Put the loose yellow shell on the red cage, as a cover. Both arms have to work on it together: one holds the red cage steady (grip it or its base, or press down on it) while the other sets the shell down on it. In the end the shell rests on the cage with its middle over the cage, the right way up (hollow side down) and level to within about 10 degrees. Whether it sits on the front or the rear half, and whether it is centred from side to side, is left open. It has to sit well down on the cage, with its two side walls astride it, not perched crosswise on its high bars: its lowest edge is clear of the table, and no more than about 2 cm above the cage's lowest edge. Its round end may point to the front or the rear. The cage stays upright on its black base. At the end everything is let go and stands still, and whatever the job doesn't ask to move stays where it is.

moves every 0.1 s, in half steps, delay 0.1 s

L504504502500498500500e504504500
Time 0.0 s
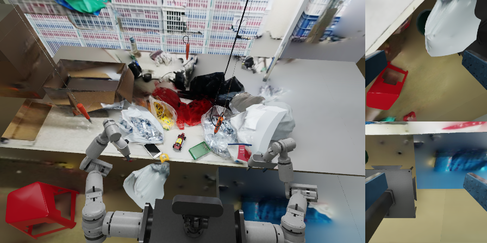C556 R624816372498600500600502492094e652776326 L414792386501600494571495430094e379756355

R504496506 L511518507502494504500e514512503
R504496506 L523534516505486508500e528524504
R502496504 L538548524509480507500e540536503
L550558529513478507500e552546501
L560564528515476509500e562552498
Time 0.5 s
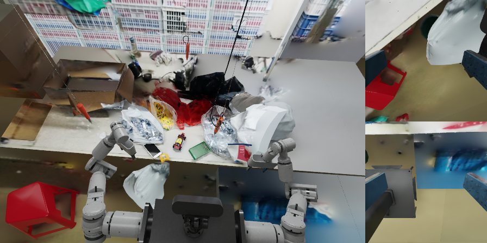C556 R624816372498600500600502492094e652776326 L420799391498600500580502440094e385762356

L570564527516474507500e570554495
L578560527520474503500e573556489
L586552524524472500500e577556483
L590544520524474498500e577552479
L587532516524476494500e574546475
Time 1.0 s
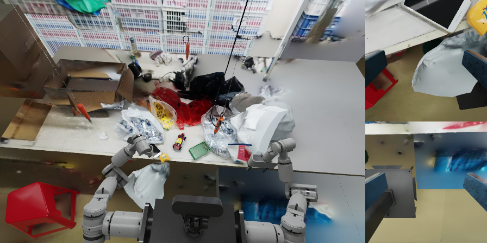C556 R624816372498600500600502492094e652776326 L438813399493598516592513462094e402775354

L585520512524478492500e568540473
L575512507522482493500e560532474
L562506504517484491500e549526477
L546502501514488493500e537518481
L528500500508494497500e523510488
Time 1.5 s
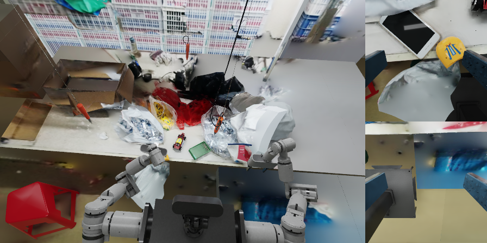C556 R624816372498600500600502492094e652776326 L459818403495594535598511484094e419785347

L510500499e510502497
hold
hold
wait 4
L500508500500496500500e502504496
L502522504504484500500e513514485
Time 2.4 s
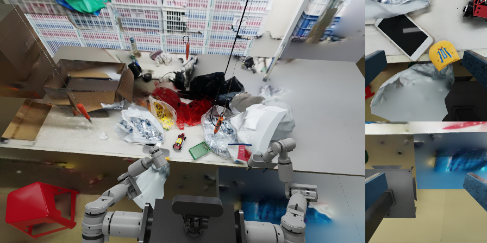C556 R624816372498600500600502492094e652776326 L463818403496592539599509488094e423787345

L509538509512470499500e524524472
L513550509518462501500e533532460
L516552507522460501500e541534451
L520544505528462500500e543534447
L524534500530466500500e541530447
